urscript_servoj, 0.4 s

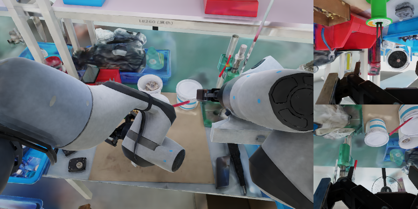R joints 41 -46 -21 -157 -56 144 60, 442 -182 385, 68 -1 -73, 1 100 0, 88. L joints -12 15 -30 -138 83 102 -151, 483 179 169, 60 71 -37, -76 65 0, 87. Camera 53 -11 811, 63 2 -77, 3 -100 0
servoj([0.7128, -0.8053, -0.3659, -2.7459, -0.9848, 2.5093, 1.0423]) # right
rq_move(0) # right
servoj([-0.2130, 0.2602, -0.5217, -2.4137, 1.4419, 1.7741, -2.6286]) # left
rq_move(2) # left

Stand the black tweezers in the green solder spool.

halt
